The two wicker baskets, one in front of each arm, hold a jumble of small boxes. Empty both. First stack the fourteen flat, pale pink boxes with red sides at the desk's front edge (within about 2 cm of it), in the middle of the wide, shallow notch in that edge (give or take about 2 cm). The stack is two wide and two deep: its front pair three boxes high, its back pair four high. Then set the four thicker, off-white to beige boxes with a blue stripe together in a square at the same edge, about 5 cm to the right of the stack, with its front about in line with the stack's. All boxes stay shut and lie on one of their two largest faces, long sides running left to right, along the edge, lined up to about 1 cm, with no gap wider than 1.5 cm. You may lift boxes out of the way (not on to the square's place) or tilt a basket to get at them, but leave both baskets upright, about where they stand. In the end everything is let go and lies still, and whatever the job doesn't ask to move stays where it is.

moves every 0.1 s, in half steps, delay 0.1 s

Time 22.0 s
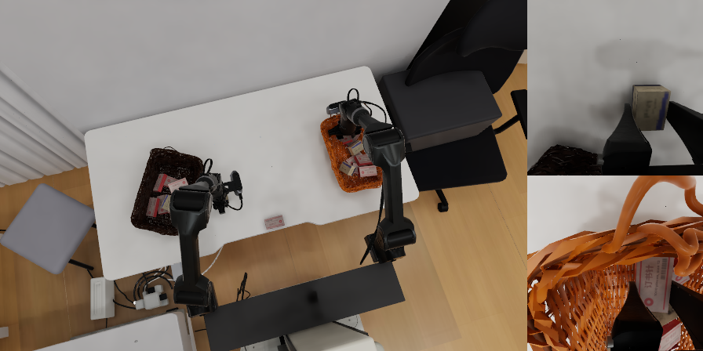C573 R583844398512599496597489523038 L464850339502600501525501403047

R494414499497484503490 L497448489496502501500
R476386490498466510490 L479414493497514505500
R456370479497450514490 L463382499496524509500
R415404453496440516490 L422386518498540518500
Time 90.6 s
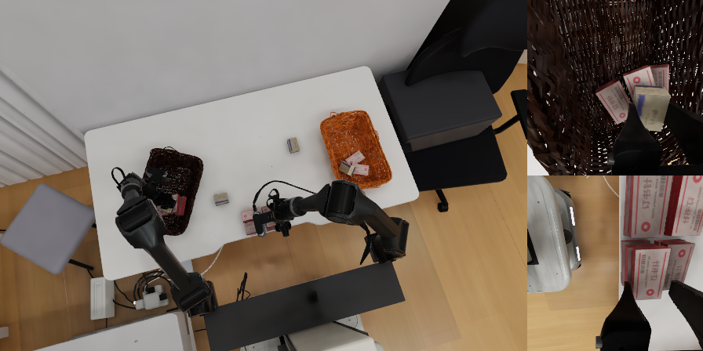C573 R515840320498600507476493597049 L418834333524597495591475467036

R574398534496512493500 L597404526490526535490
R609414559493516494500 L630438534497530538490
R628438574493518496500 L646470535503532540490
R645470581493518496514 L650506534512530536490
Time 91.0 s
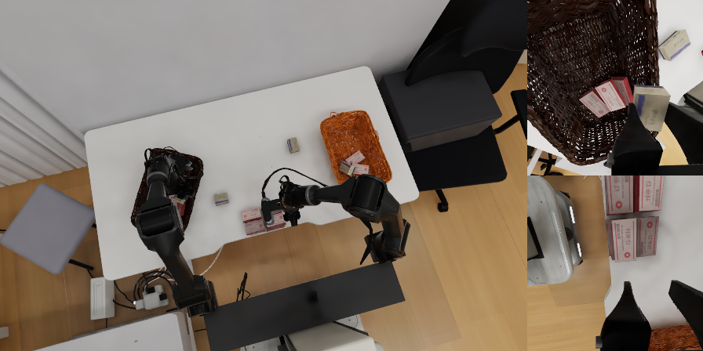C573 R525825328498600505483495598049 L436821338506599488588489453036

R649488580494516499514 L647528540517528531490
R651500574496516501507 L642550543523526522490
R649504571498516501500 L640566542525524516490
R645508572501516504500 L630572532522522510490
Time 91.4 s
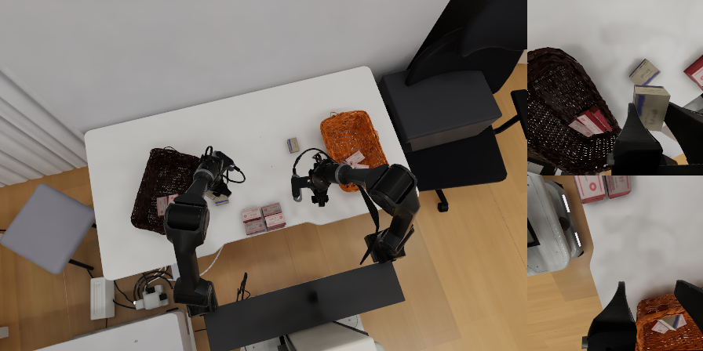C573 R547823340500600502493498600062 L459824342489599494579505439036

R645510574501514502500 L621568525521522505490
R644512576503512503500 L594548521518516502490
R645514574503512503500 L569530519515512499490
R640518561504512501500 L539512518511506498490
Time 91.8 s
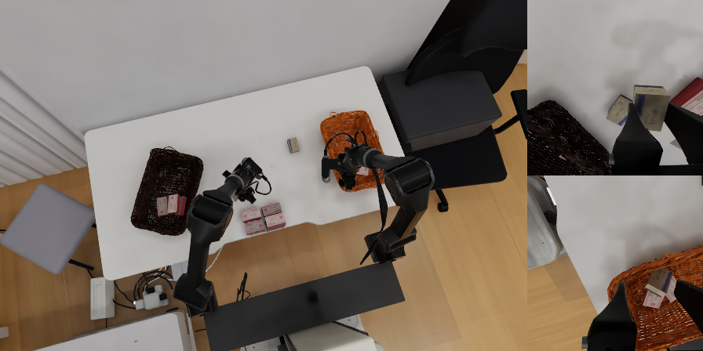C573 R575824356497600502505498600062 L480838343483598504569515429036

R630516550504510501500 L519502517509502498490
R601510535504508501500 L506496516507500498490
R573508522504506501500 L504496517507502498490
R536504511 L504496515
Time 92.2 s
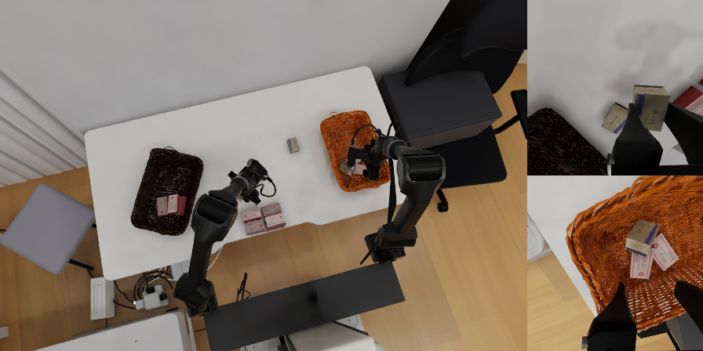C573 R595827363497600504513496599062 L483839343483598506568516429036

R516504504 L503496515
R504502501 L501496513
L502496509
L501496506
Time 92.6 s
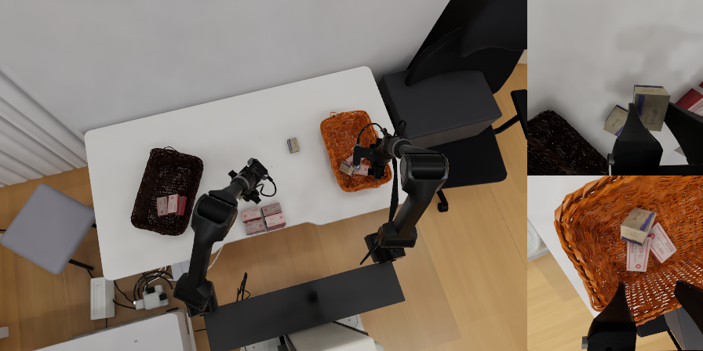C573 R598827364496600505513495599062 L484839345484598508568517428036

L499498504
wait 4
R489512503500500500493 L495514503500496498490
R478524507500500500493 L493528504501494496490
R460546513 L493540504501494496490
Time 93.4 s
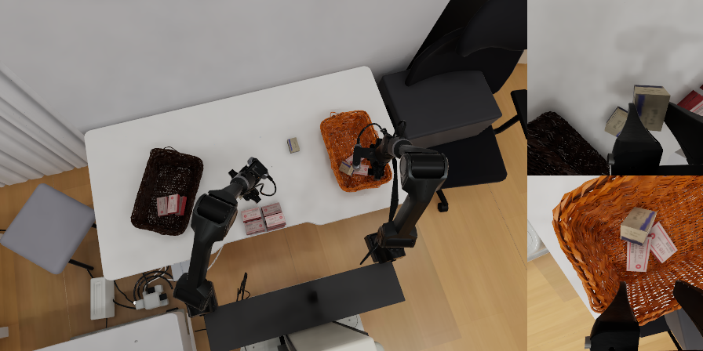C573 R598828364497600505513495599058 L484839346485598509568517429036

R444562517 L494544501
R455562516 L497540497
R469552511 L499534496
R484538508 L501528496
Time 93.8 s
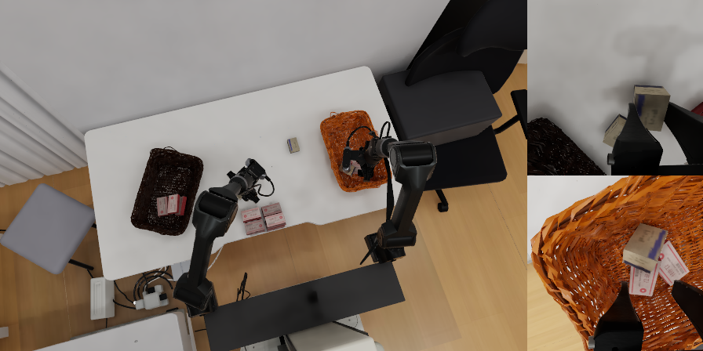C573 R592837366497600504512496599056 L482845346486599510570517431036

R490532506 L501524496
R492524506 L501516496
R493520504 L501510496
R493512504 L501506496
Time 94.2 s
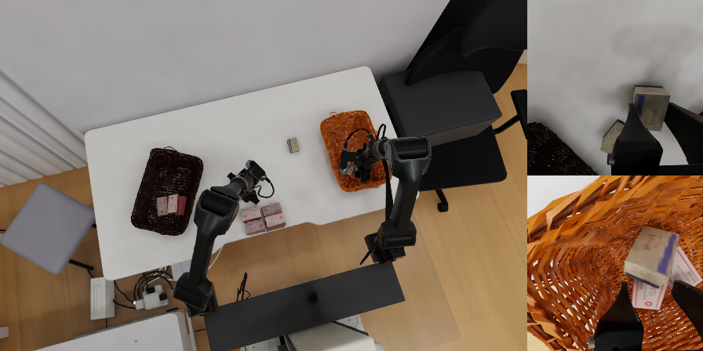C573 R591844366497600505515496599056 L482848346486599510570517431036

R493504502 L499504496
R493500502 L499504496
R493498502 L499504496
R493498502 L499504496
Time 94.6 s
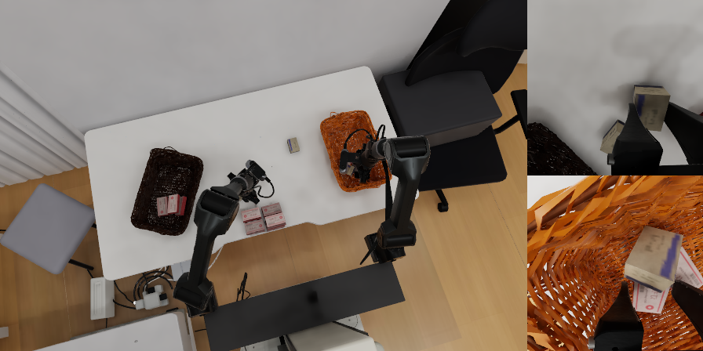C573 R591845367497600505515495599056 L482849346486599510570517431036

R493498502 L499504496
R496498501
R498500501
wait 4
R500500500498500500460 L500500498498500500514
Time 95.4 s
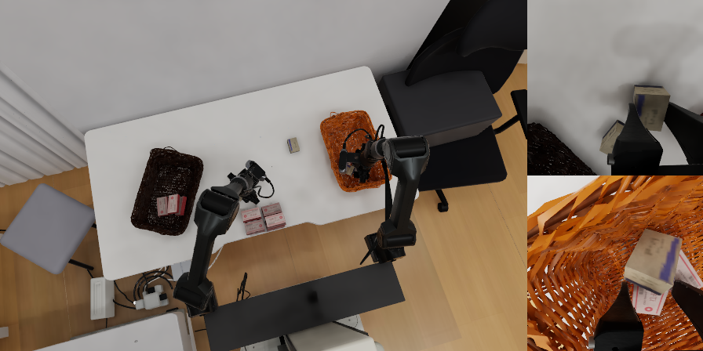C573 R590845367497600505514495599056 L482849346486599510570517431036

R500500500498500500460 L500502498498500500511
R499500498498500500460 L500500498498502500509
R501500496498500500462
R501500496498500500462
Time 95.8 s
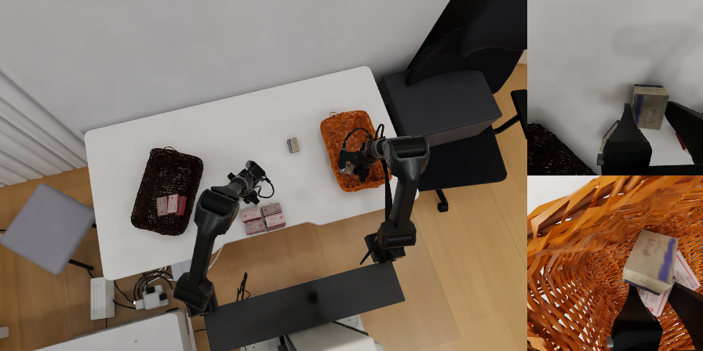C573 R590845368497600506514495599039 L482849346486599509570517430047

R501500496498500500462
R501490494 L499492498
R502478492 L497484495500498502500
R502444492496498501490 L497470495
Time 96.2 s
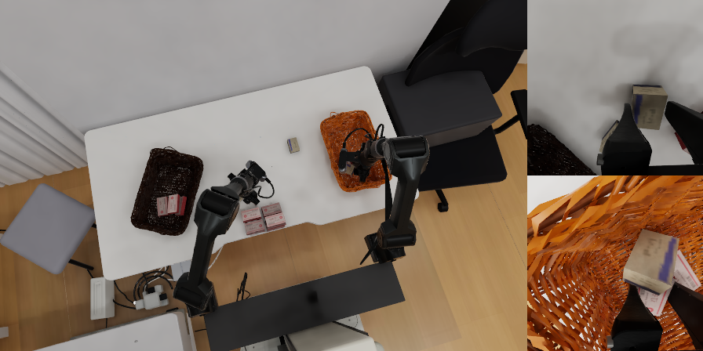C573 R590844367497600506514495599039 L483849346486599509570516430047

R501418494494496501490 L499454496498500501500
R486386490489492502490 L479418495493510504500
R471366491485490501490 L463386493486520507500
R425394488484486498490 L427382495478532505500
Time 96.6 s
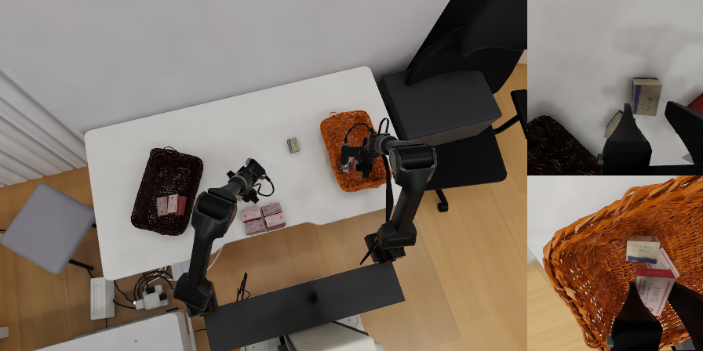C573 R589831367496600502511498599039 L481841345485599508567516428047

R383432480481484495490 L400392498473540502500
R360470466481484493490 L375428498472546495540
R354486456482484491490 L361458497473548491540
R360498441484484488490 L356478492477548486530
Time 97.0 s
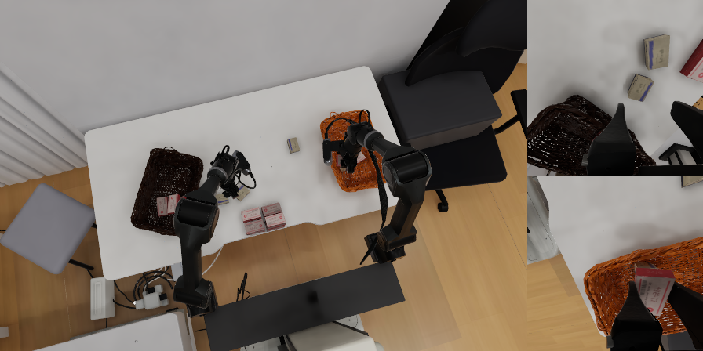C573 R573819366498600495501506600039 L468826345485599498553506416062

R364500432485486486490 L354484489478550480511
R369500423487486485490 L359484480483550475500
R372500415490486483490 L363484473486550472500
R374508416494486482490 L379488464493546471500
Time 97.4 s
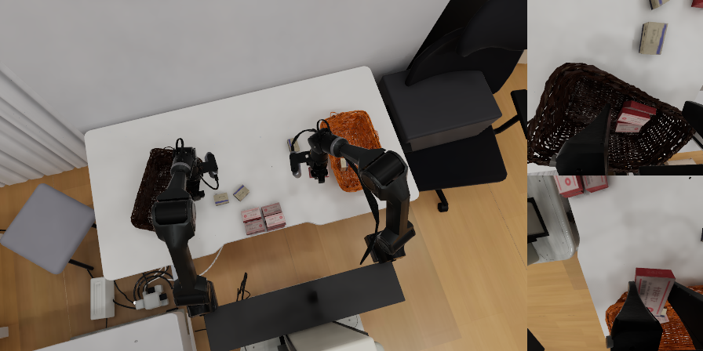C573 R545820354507599486490514599039 L440823343495599488527489404092

R376518418498486481490 L392490463496542472500
R378538425500488482490 L419492468499532479500
R381552432502490484490 L442492476500522484500
R397560440501492486490 L473494485498512489500
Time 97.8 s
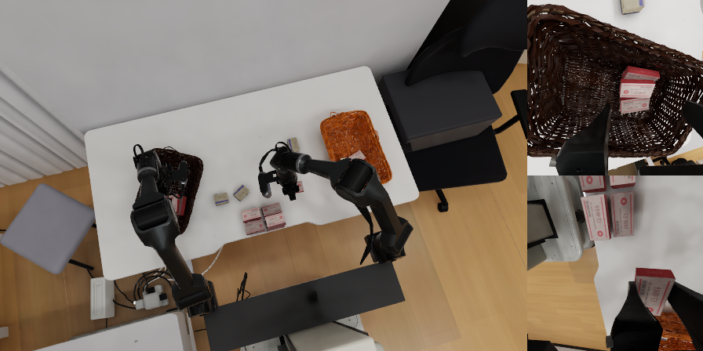C573 R523824341517598487483516597039 L422822338507599486505486401092

R410560445503494488490 L491496494499506494500
R440546459502496492490
R460532470501498494490 L502498499
R481514485 L504498499
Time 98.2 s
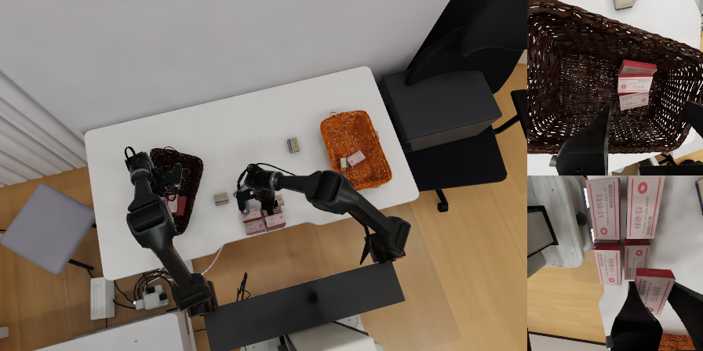C573 R508835332523597489479516597039 L419821337509599486501486401092

R493502496 L504498499
hold
R502496500
R504496501
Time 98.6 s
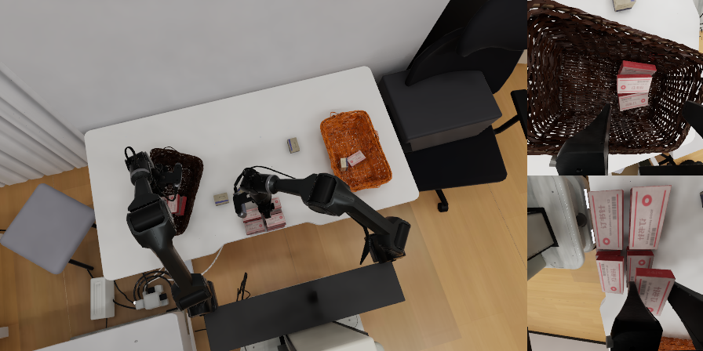C573 R506836330524597489479516597039 L420821337510599486501486401092

R504496501
hold
hold
hold
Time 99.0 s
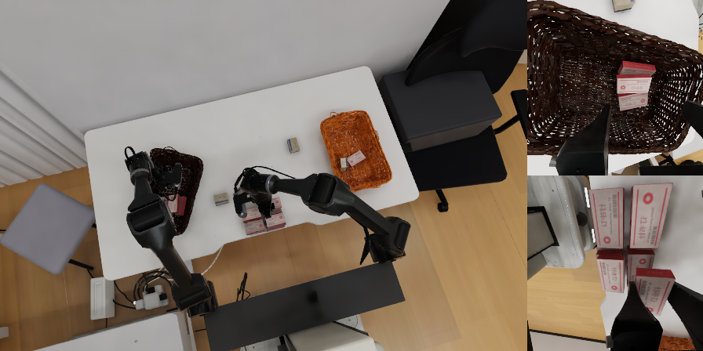C573 R507836330525596489479516597039 L420821337510598486501485401092

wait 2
R498512501499498504490 L500518500501500506500
R495526503498496508490 L502536500500500510500
R495534503498496508490 L507572496503502515500
R498542501497496505490 L510600486502502519500
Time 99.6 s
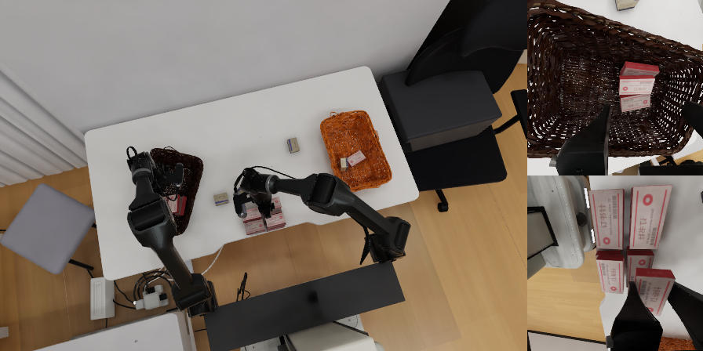C573 R506837331523597489478516596039 L420824337508599486501486401092

R502540500 L509594482501502515500
R504534499 L506576485502502511500
R502524490 L500552492502502507500
R500520482 L498540493
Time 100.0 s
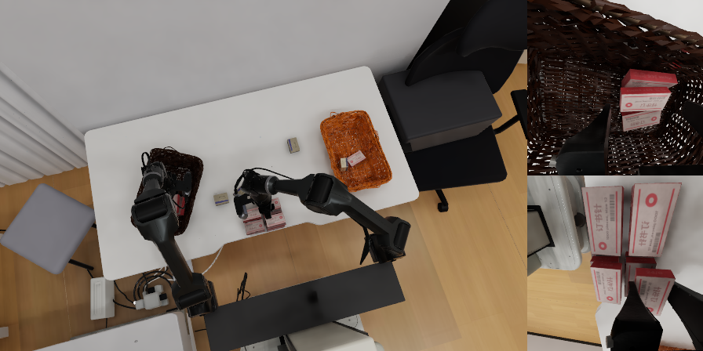C573 R506841331523597489476516596039 L422837335502599486501486401092

R502516484 L498532491
R501512486 L498528489
R499510487 L498518491
R499508487 L498510493
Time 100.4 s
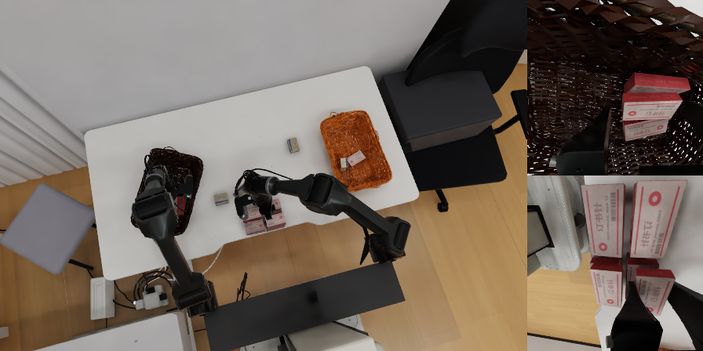C573 R506843330522597489476516596039 L422842334501599487501487401092

R498508489 L498506493
R498508489 L498506493
R500506492 L498506493
R499506494 L499504496
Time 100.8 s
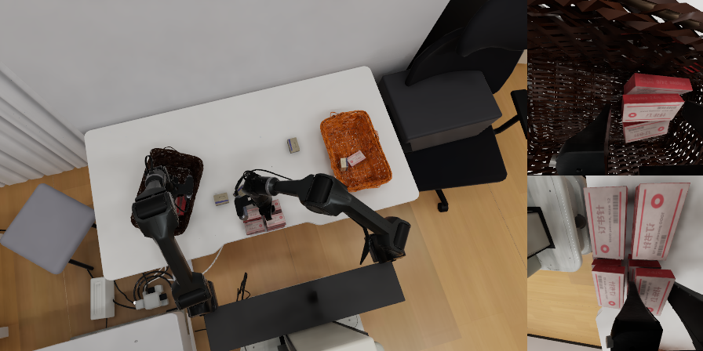C573 R506843330522597489476516596039 L422843334501599487501487401092

R501504496
hold
hold
hold
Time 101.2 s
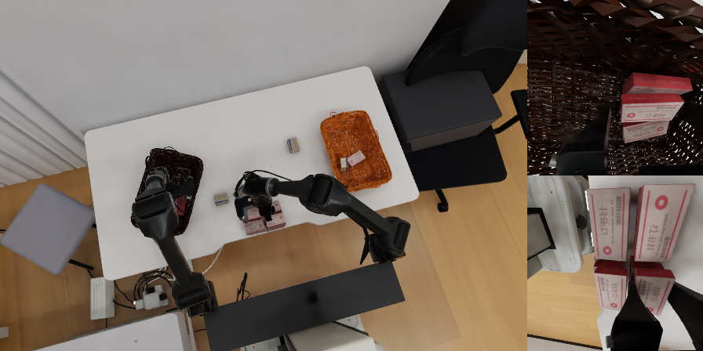C573 R506844329521597489476517596039 L422843333500599487501487401092

hold
R500500500500500500514 L500500500498500500460
R500500500500500500505 L500500500498500500460
L500500500498500500460
L500498502500500500460
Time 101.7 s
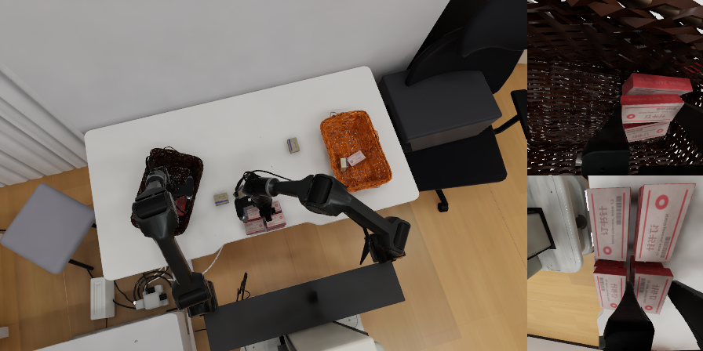C573 R506844329522597488476517596045 L422844333500599487501487401067

L500498500500500500460
L500498500500500500460
hold
R502490499 L500484500
R505482497499500498500 L502470500498498500490
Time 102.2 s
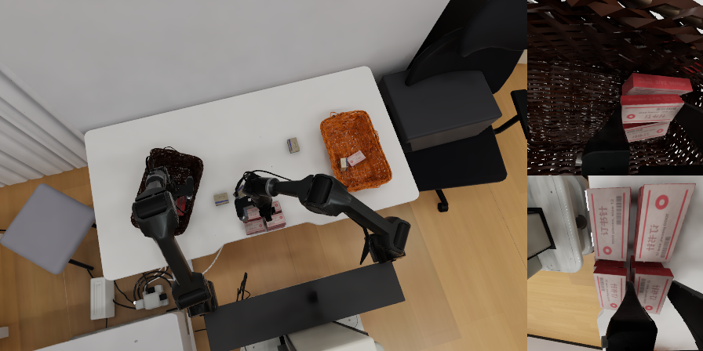C573 R506844329522597488476517596043 L422844333500599487501487401067

R508460502 L517434498498480500490
R507440506500498500500 L531400501500460502490
R536408529501492504500 L561388494499432506490
R563386552504486507500 L590390485495410505490
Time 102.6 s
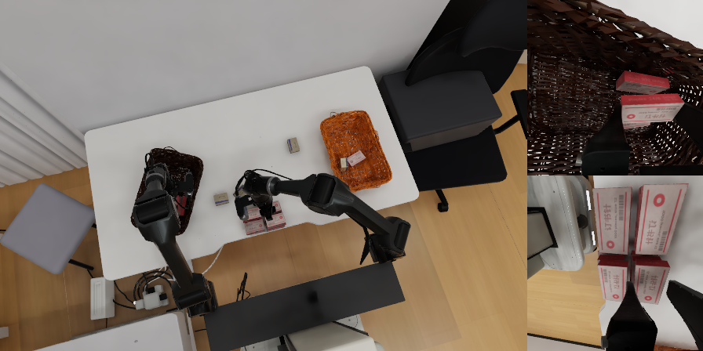C573 R507838329521597488476517596043 L424834333500599485513485402067

R593404591506482510500 L616424473492398506490
R607432619506480510500 L627456467488396505490
R618470634508480508518 L632484464488398507490
R619492638509480506518 L634498465487398509490
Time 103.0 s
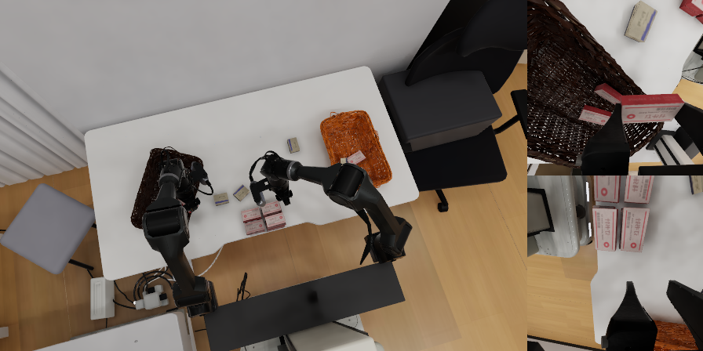C573 R521824341517598490468515594047 L442822330503598481562483423067

R625500629511480505510 L637510463487400511490
R631500620509478504500 L638518466488402514490
R643498607510478502500 L644534467488404516490
R649498598510478500500 L648546466488406516490
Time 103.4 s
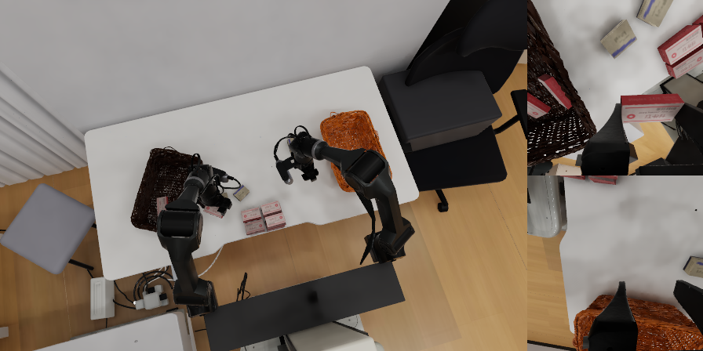C573 R542825361514599495459510591061 L464823323505596474593486467067

R659498584511476498500 L642556458488414516490
R663496573511476498500 L631558454488420518490
R659494555509476496500 L598546462490440514490
R655494542509478496500 L569534469493458511490
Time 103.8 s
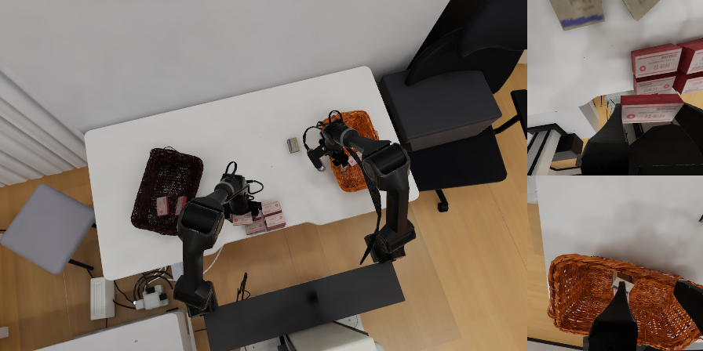C573 R564825372514599499452508587061 L484831317507595470600495507067

R621494525507482496500 L536518486499476504490
R595494517505488495500 L519508498502486500490
R555492511505492497500 L509502504502492499490
R527492509502494499500 L505502503
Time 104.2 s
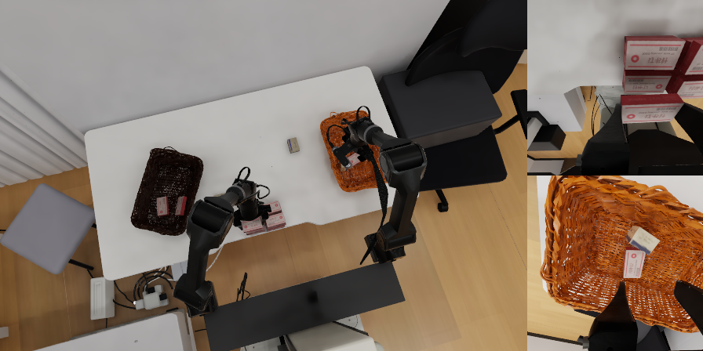C573 R586825376515599503445506583061 L491835312506594468597502523067

R513492505 L505502503
R509494506 L505500503
R509494506 L503500503
R509494506
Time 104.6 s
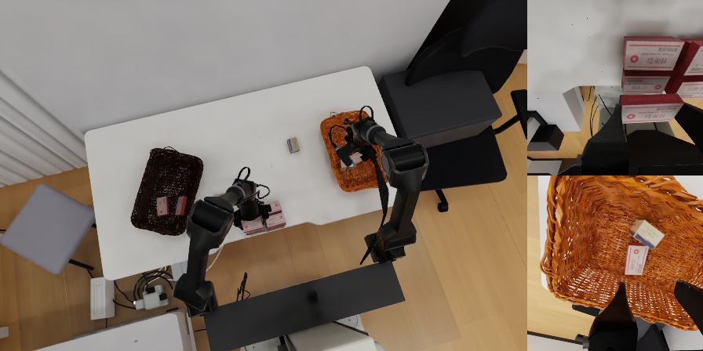C573 R587825377515599503443506582061 L492835313507595468597501524067

R507494504
R505494503
R503496503
hold
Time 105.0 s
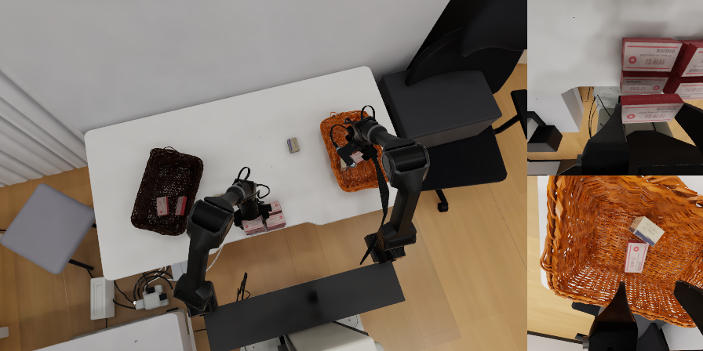C573 R588824377515599504443505582061 L492835313508595469597501525067

hold
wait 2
R498502500504520501500 L502512499502502500490
R496504499505538503500 L502526499502504500490
R495506497509566504500 L503534497
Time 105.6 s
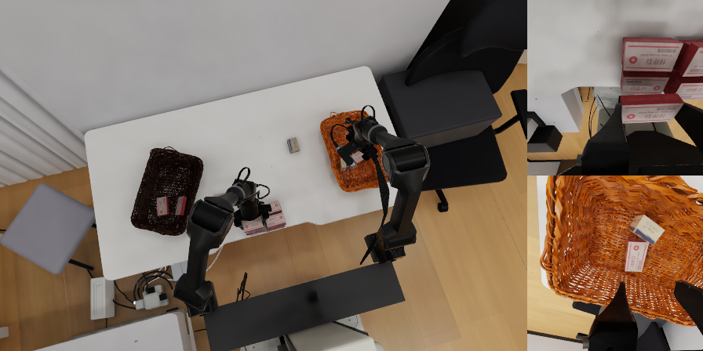C573 R589824377516599504446505584061 L492836313507595469597501525067

R493508496511584507500 L503538497
R491510496513594507500 L501534496
R491514496513598507500 L500528498
R491516494513600507500 L506520499
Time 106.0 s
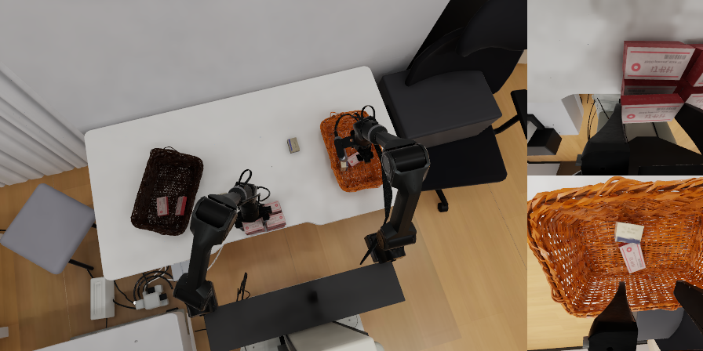C573 R589824378516599505482498598061 L492841313507595469597501525067

R491516494513600507500 L512514501
R491516494513600507500 L512508501
R491516494513600507500 L509504504
R492518492513598507500 L508502508
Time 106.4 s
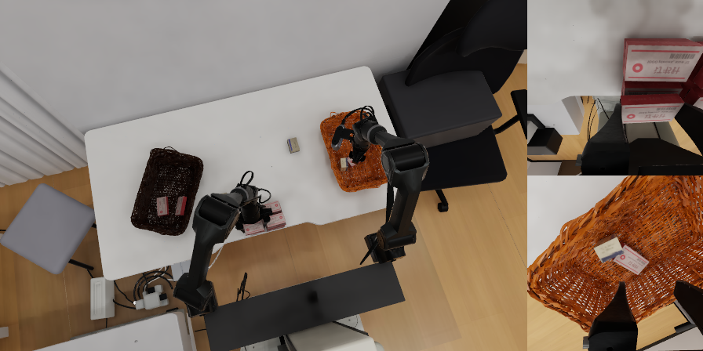C573 R589825378515599504544489589061 L493843311506595468597502524067

R490518491511598507500 L506502510
R490518491511600507500 L506500510
R490518489511600507500 L506500510
R490516491513600507500 L506500508
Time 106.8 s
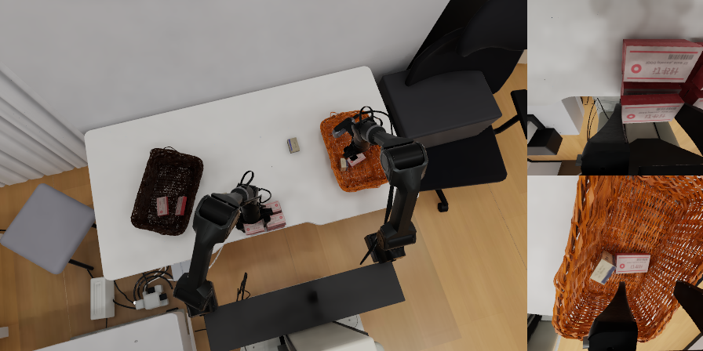C573 R589827377515599504584485552061 L493844312507595469597501524067

R490516491513600507500 L503500503
R490516491511600507500
R490518489511600507500
R490518489511600507500
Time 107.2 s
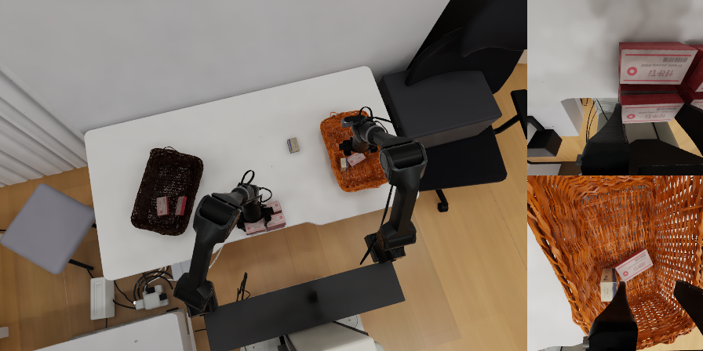C573 R589828377515599504599485499061 L494844313507595469597501524067

R490518489511602505500
R490520489511602505500
R490522489511600505500
R492536492511592505500
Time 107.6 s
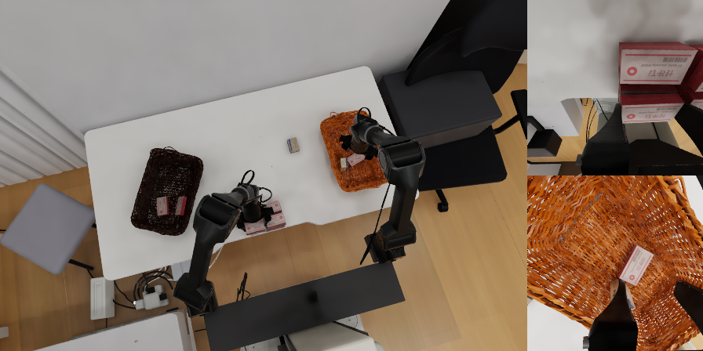C573 R589830376515599504583489445061 L494844313507595469597501524067

R491552494511586505500
R497566495508554502500
R501572494502526500500
R504564493498506500500
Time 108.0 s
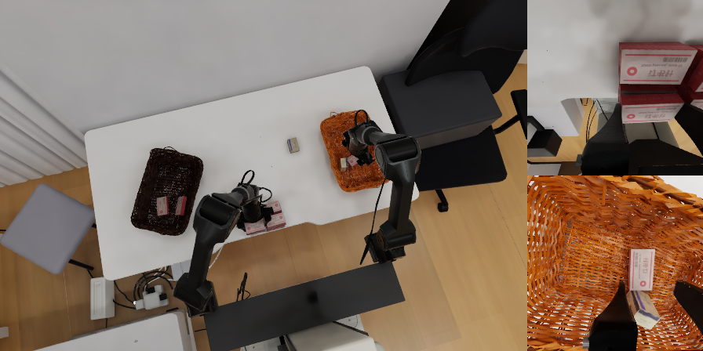C573 R589836376515599504554495416061 L494844313507595469597501524067

R502554492
R502540492
R503534495
R501522494
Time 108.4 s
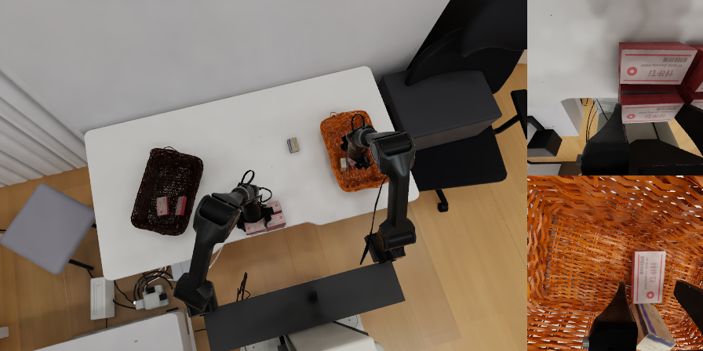C573 R589845375515599503553495415061 L494844313507595469597501524067

R501514494
R501508494
R501508494
R501508494
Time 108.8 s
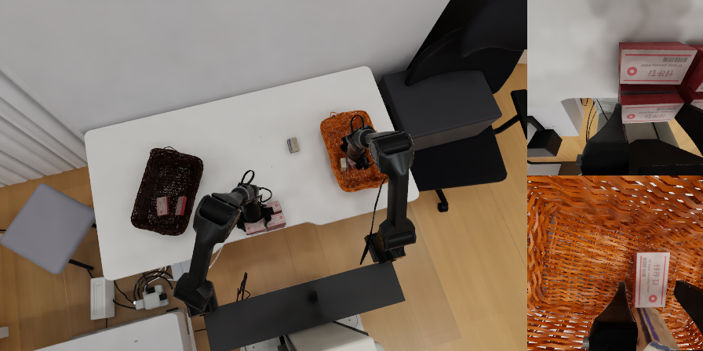C573 R589846375515599504553495415061 L494844313507595469597501524067

R501506494
R501504496
hold
hold
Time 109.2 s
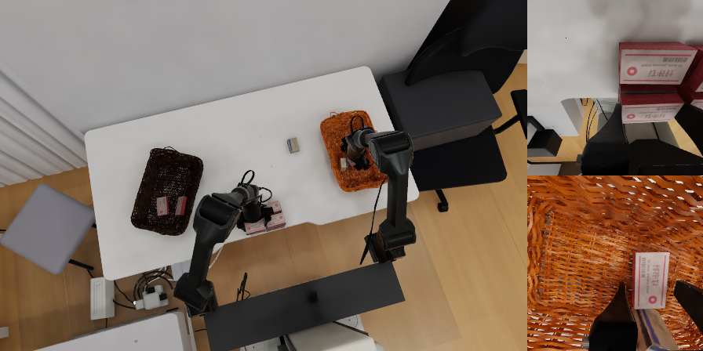C573 R589847375515599503552495415061 L494844313507595469597501524067

hold
hold
R500502500 L500500500500500500514
R502504500 L500500500500500500506
R501502502500500500460
